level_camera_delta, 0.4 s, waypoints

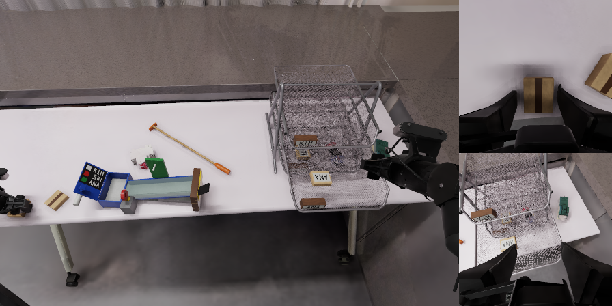R 363 510 326, 11 75 65, 98 3 -19, 67. L -626 757 326, 0 97 23, 100 0 0, 61. Camera 773, 1 82 58, 100 -1 0

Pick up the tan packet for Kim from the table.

R585563574490511524501 L501502501501500500483
